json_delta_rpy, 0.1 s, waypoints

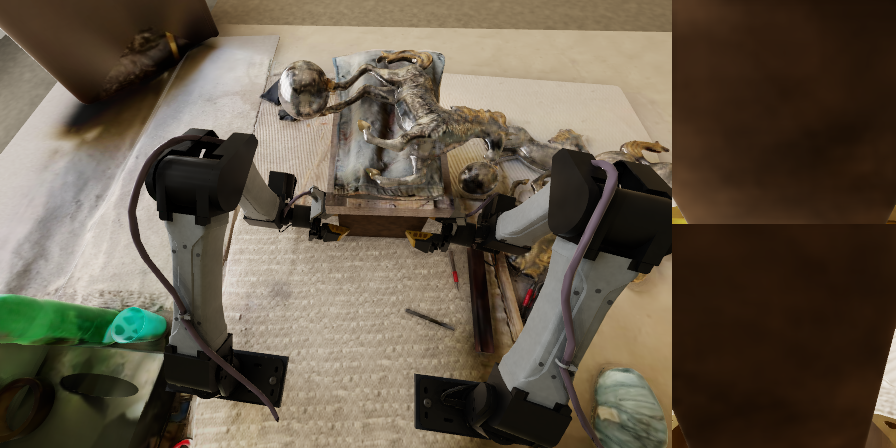R 365 -126 84, 25 96 -14, 97 -25 -4, 63. L 356 43 72, 8 -97 -23, -100 -8 1, 41. Camera 61 1 696, 42 9 -90, 12 -99 -5

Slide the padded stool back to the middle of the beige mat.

{"right": {"position": {"x": 1.8, "y": -1.7, "z": 1.1}, "rotation": {"roll": -0.2, "pitch": -1.2, "yaw": -0.6}, "grip": 0.66}, "left": {"position": {"x": 1.8, "y": 2.2, "z": 0.0}, "rotation": {"roll": 0.0, "pitch": 0.0, "yaw": 0.1}, "grip": 0.31}}
